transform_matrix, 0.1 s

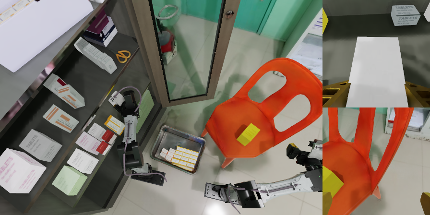R 267 -509 309, 83 -4 -55, -2 -100 4, 94. L 374 483 195, 33 79 -53, 93 -38 1, 45. Camera -34 -8 1257, 36 19 -91, 22 -97 -11
right matrix: 0.551 -0.017 0.834 0.267 0.022 -0.999 -0.036 -0.509 0.834 0.038 -0.550 0.309; gripper: 0.094
left matrix: 0.191 0.925 0.327 0.374 0.490 -0.379 0.785 0.483 0.851 0.010 -0.526 0.195; gripper: 0.045

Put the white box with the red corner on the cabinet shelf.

right matrix: 0.551 -0.017 0.835 0.267 0.023 -0.999 -0.036 -0.509 0.834 0.039 -0.550 0.309
left matrix: 0.206 0.928 0.309 0.373 0.496 -0.372 0.785 0.483 0.843 -0.008 -0.537 0.192; gripper: 0.084
